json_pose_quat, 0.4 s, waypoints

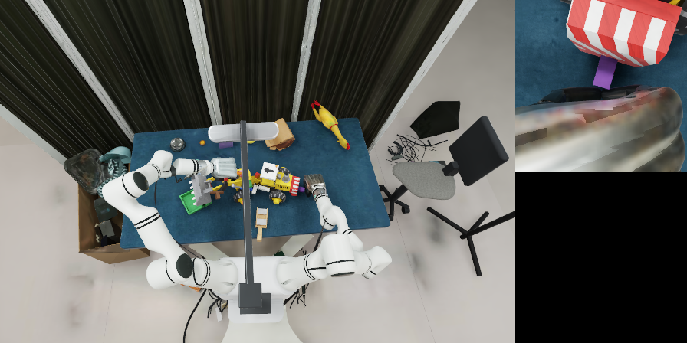R 401 -254 32, -3 33 -94, 100 -1 -4, 0, tips -3 96 109, -19 101 141, -18 82 83, -33 77 73, -53 77 67. L 401 108 215, -2 7 -100, 21 -98 -7, 15, tips -5 96 132, 14 111 157, 19 77 104, 39 77 99, 54 76 80. Camera -154 7 1356, 45 -3 -89, -6 -100 0
{"right": {"position": [0.401, -0.254, 0.032], "rotation": [0.131, -0.704, -0.690, -0.108], "gripper": 0.000, "thumb": [-0.003, 0.096, 0.109], "index": [-0.019, 0.101, 0.141], "middle": [-0.018, 0.082, 0.083], "ring": [-0.033, 0.077, 0.073], "little": [-0.053, 0.077, 0.067]}, "left": {"position": [0.401, 0.108, 0.215], "rotation": [0.035, -0.994, -0.104, 0.008], "gripper": 0.015, "thumb": [-0.005, 0.096, 0.132], "index": [0.014, 0.111, 0.157], "middle": [0.019, 0.077, 0.104], "ring": [0.039, 0.077, 0.099], "little": [0.054, 0.076, 0.080]}}

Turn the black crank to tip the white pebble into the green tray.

{"right": {"position": [0.402, -0.254, 0.032], "rotation": [0.132, -0.703, -0.690, -0.108], "index": [-0.019, 0.100, 0.141]}, "left": {"position": [0.401, 0.107, 0.214], "rotation": [0.058, -0.993, -0.104, 0.010], "gripper": 0.000}}
